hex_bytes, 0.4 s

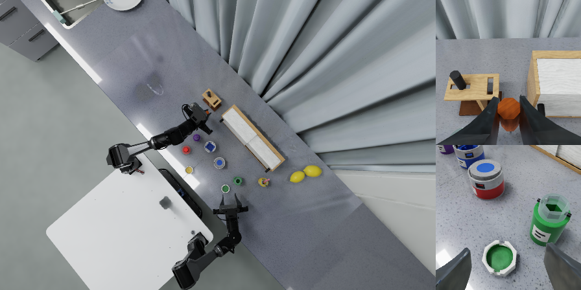R 56 1203 -144, -7 55 83, 100 -1 9, 56. L -50 1092 258, 58 59 57, 70 0 -71, 15. Camera 1299, 0 100 10, 100 0 0

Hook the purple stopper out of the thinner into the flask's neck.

8008008008008008007629F471A8DA86E7F6794FFF
